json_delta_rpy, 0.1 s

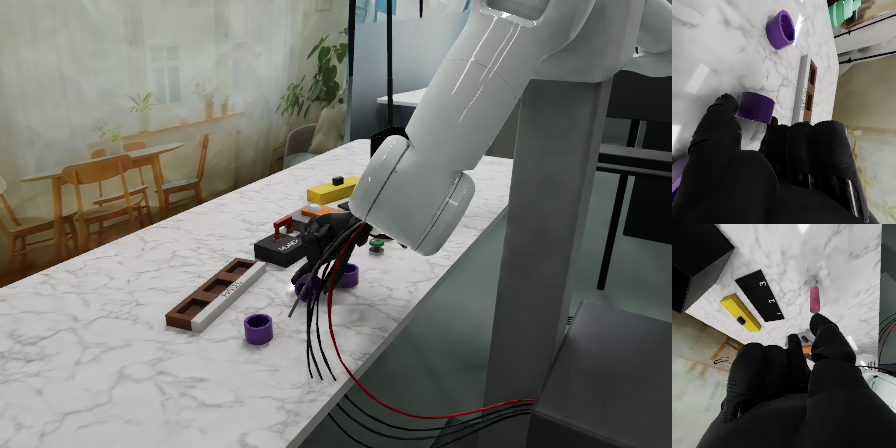R 295 -265 195, -12 38 -92, -93 -37 -3, 31, tips 2 -116 201, 1 -160 199, -9 -122 125, 3 -126 100, 12 -121 79. L 332 235 33, 1 63 -77, 100 -2 0, 56, tips -36 105 222, -29 171 205, -22 125 120, -8 126 111, 4 126 102. Camera -162 904 496, 50 -77 -39, -84 -54 -1

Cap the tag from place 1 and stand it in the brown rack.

{"right": {"grip": 0.35}, "left": {"position": {"x": 0.1, "y": -0.3, "z": -0.3}, "grip": 0.63}}
